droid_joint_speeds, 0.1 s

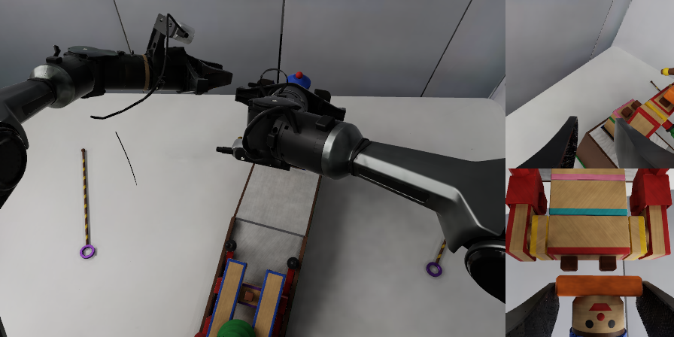R joints 51 111 -87 -62 60 -85, 423 -60 232, 81 -21 -54, 26 96 2, 59. L joints -6 120 -88 -85 54 87, 495 71 221, 40 -84 -36, -77 -52 36, 26. Camera -35 5 665, 58 1 -81, 1 -100 0

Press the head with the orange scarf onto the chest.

[0.03, 0.02, -0.02, 0.01, 0.02, 0.00, 0.52, 0.00, 0.00, 0.00, 0.00, 0.00, 0.00, 0.72]
